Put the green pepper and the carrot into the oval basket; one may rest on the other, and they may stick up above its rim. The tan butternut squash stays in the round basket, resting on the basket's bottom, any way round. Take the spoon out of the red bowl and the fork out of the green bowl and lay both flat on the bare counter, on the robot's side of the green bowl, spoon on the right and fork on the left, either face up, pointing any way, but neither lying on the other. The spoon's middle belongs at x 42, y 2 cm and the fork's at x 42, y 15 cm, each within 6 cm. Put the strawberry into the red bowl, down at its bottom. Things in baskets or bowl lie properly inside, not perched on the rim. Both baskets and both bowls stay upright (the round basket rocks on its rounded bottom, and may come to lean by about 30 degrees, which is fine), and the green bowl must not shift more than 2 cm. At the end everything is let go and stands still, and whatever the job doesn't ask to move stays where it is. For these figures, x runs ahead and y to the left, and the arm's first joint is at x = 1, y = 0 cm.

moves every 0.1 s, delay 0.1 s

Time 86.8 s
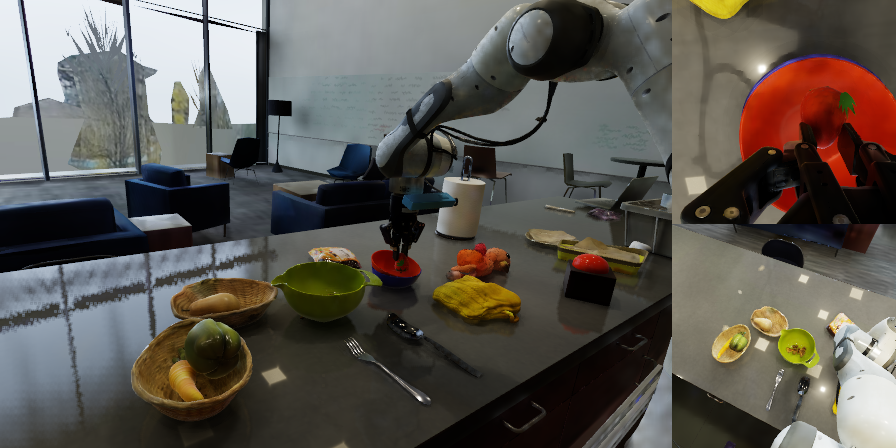C516 R551595498502600496412500452024e588472403

R489531518504499502490
R488519517504499502490
R488511517503499503490
R489510515503500502524
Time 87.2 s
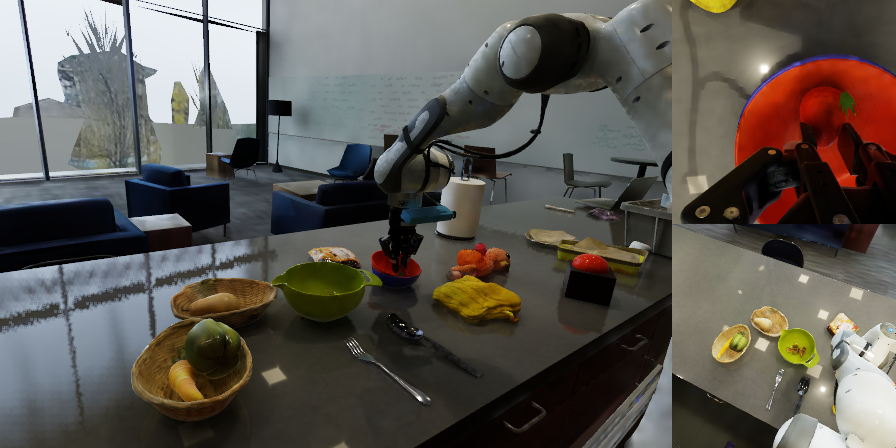C516 R551602499502600497412501452024e587476406

R489510515503500502524
R490510515503500502524
R489509515503500502515
R489508515503500503506
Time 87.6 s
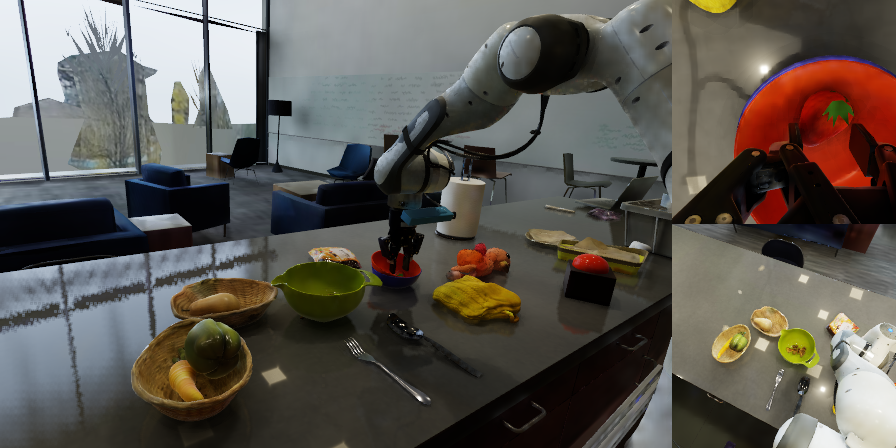C516 R551603498502600497412501452044e587476406

R489507516503500503500
R489507516503500503500
R489507515503500503500
R489507515503500503500
R489507515503500503500
R489507515503500503500
R489507515503500503500
R490506513502500502500
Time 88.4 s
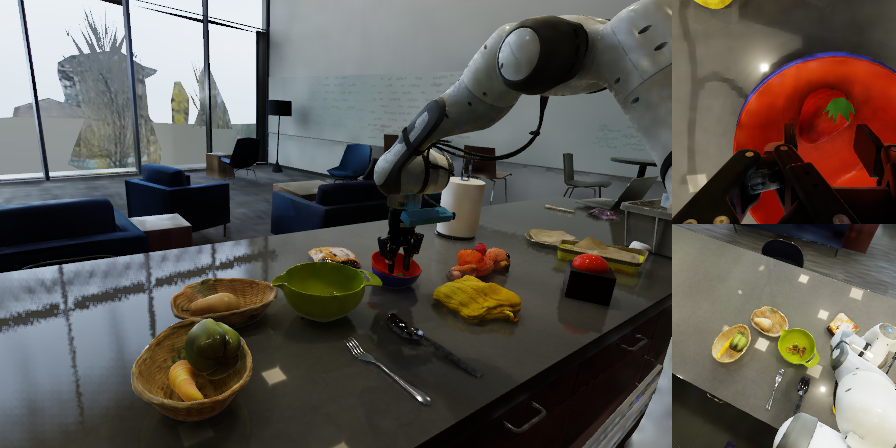C516 R550603499502600498413501452047e587477406

R493505510
R496503506
R497501504
R498499502
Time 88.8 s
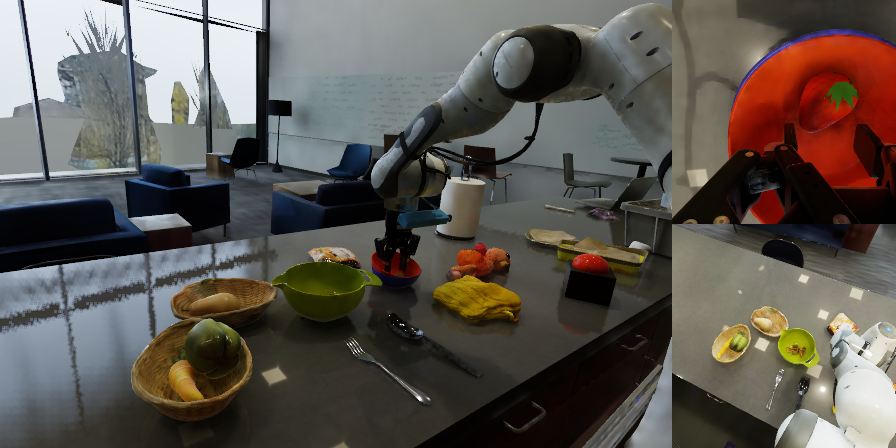C516 R549605502501600499413501451047e586479407

R498498501
R499498501
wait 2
R499490500500500501505
R499481500500500501505
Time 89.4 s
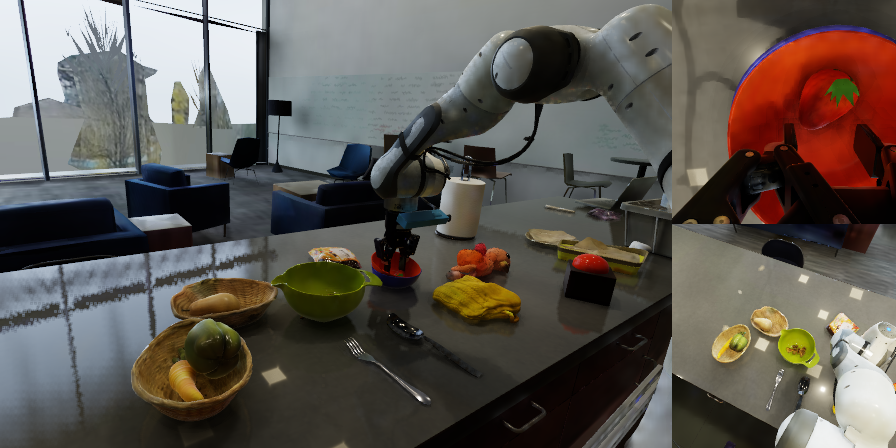C516 R548605502501600500413501451047e586479407

R501465497500500501515
R503451493499500501510
R507437484499500500521
R511427475498501500512
